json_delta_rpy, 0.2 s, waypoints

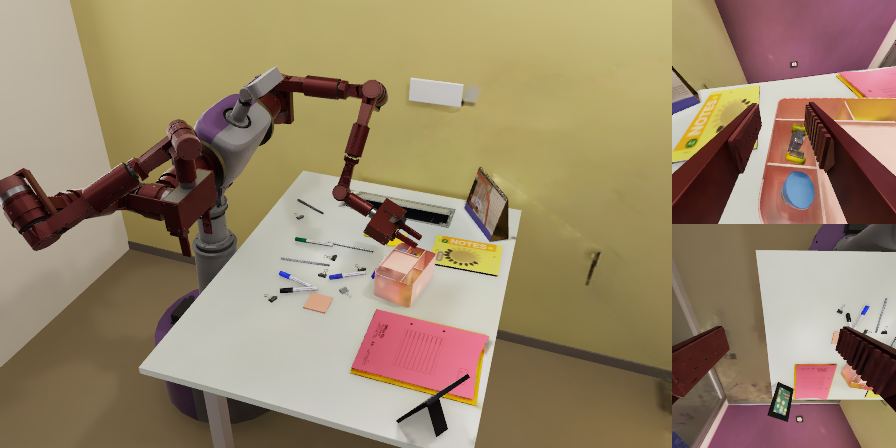R 182 -473 417, 0 1 -100, -1 100 1, 92. L 615 104 133, 92 -7 -39, -10 -99 -6, 36. Camera 918 -1470 1279, -29 77 -56, 94 35 0

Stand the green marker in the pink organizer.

{"right": {"position": {"x": 0.0, "y": 0.0, "z": 0.2}, "rotation": {"roll": 0.0, "pitch": -0.1, "yaw": 0.0}}, "left": {"position": {"x": -9.0, "y": 0.8, "z": 10.4}, "rotation": {"roll": 3.9, "pitch": 6.7, "yaw": 5.7}, "grip": 0.38}}
